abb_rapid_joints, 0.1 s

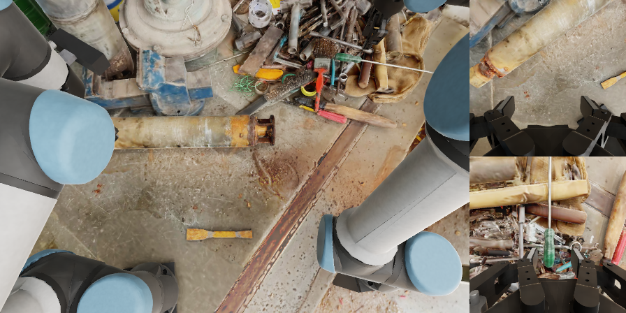R joints -200 -73 96 -113 -90 88, 596 -383 172, 0 0 -100, -95 31 0, 44. L joints -203 -116 116 -89 -89 17, 332 313 306, -1 2 -100, -65 -76 -1, 85. Camera 63 68 767, 35 -4 -94, -13 -99 -1
T_ROB_R: MoveAbsJ [-200.3,-72.7,95.9,-113.0,-90.3,87.9], vmax, fine, tool0;
T_ROB_R: g_MoveTo 44.2;
T_ROB_L: MoveAbsJ [-203.2,-116.3,115.8,-88.9,-89.2,17.2], vmax, fine, tool0;
T_ROB_L: g_MoveTo 84.9;

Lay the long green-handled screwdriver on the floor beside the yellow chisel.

T_ROB_R: MoveAbsJ [-200.2,-71.8,96.4,-114.5,-90.3,88.1], vmax, fine, tool0;
